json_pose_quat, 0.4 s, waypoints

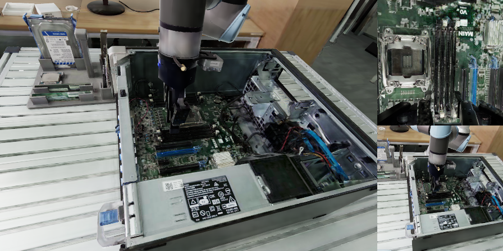R 387 -104 61, 18 -1 -98, 98 -1 18, 34. Camera 692 -204 410, -62 28 -73, 26 95 15
{"arm": {"position": [0.387, -0.104, 0.061], "rotation": [0.065, 0.707, 0.701, 0.060], "gripper": 0.034}}

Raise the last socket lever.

{"arm": {"position": [0.386, -0.103, 0.046], "rotation": [0.064, 0.708, 0.701, 0.061]}}
